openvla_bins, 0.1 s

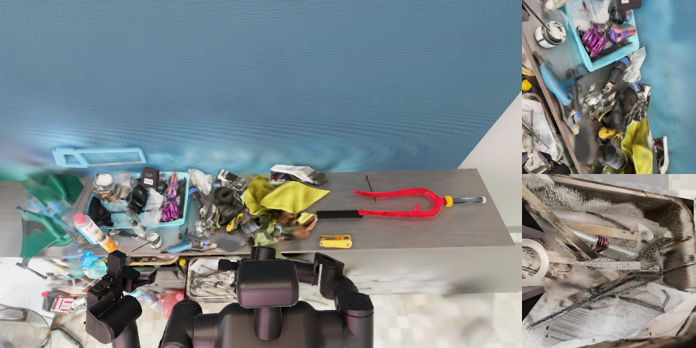R -125 478 1433, -44 52 73, 0 -82 57, 47. L -410 316 1116, 33 -27 90, 92 31 -24, 107. Camera 1482, -3 -57 -82

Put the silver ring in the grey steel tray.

127 129 129 128 128 128 6 128 128 128 128 128 128 255
